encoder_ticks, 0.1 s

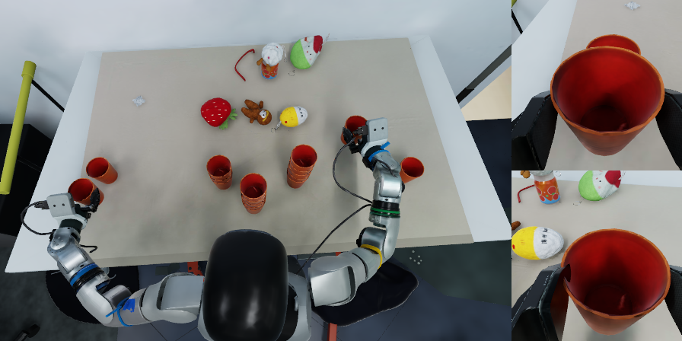R joints -38 -53 -8 14 38 43 25, 400 -323 150, 92 12 -36, 14 -99 2, 67. L joints 12 62 46 26 -37 19 -39, 286 457 110, 92 6 -39, 5 -100 -3, 65. Camera 2 1 872, 38 -3 -93, -9 -100 0
1621,1449,1954,2208,2486,2532,2332,67,2188,2752,2572,2349,1631,2262,1604,65

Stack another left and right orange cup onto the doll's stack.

1615,1350,1914,2083,2586,2658,2422,55,2188,2806,2553,2365,1613,2210,1411,55
